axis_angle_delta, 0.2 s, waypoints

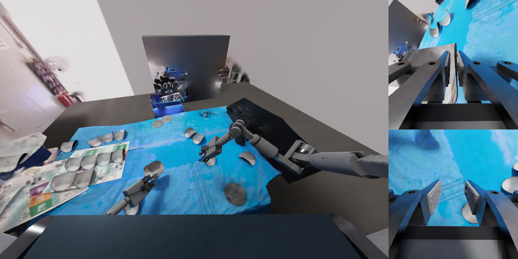R 464 -47 239, 16 45 -88, 99 -13 11, 37. L 379 256 136, 80 -40 -45, -60 -44 -67, 9. Base. Camera 57 -2 869, 73 0 -68, 0 -100 0

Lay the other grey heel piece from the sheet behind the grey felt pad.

right position: -1.7 3.9 0.3; rotation: -0.39 -0.25 0.88 5.8; gripper: 3.9
left position: -0.9 -5.1 -0.3; rotation: 0.20 -0.11 -0.97 11.5; gripper: 0.0
base: 0.0 0.0 0.0
